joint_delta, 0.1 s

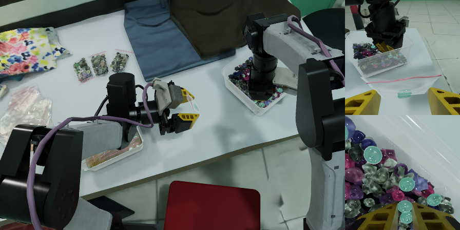R joints 14 128 98 -65 4 112, 398 -143 34, -6 -8 -100, -99 15 4, 13. L joints -7 95 33 27 64 31, 310 43 122, 25 -94 -25, -96 -26 2, 48. Camera -4 -2 745, 42 13 -90, 5 -99 -12

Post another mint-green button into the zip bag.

R467431528436372478497 L500500500500500500496
